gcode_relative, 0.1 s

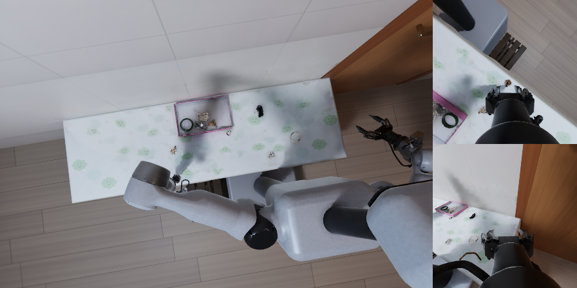R 288 -438 231, 71 33 -62, 40 -92 -3, 88. L 141 534 61, 0 0 -100, -62 79 0, 48. Camera 212 297 1284, 8 -2 -100, -17 -99 0

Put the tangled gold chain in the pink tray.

T2 G91 G1 X-1.0 Y0.4 Z-5.0 A0.0 B0.0 C0.0 S47.6
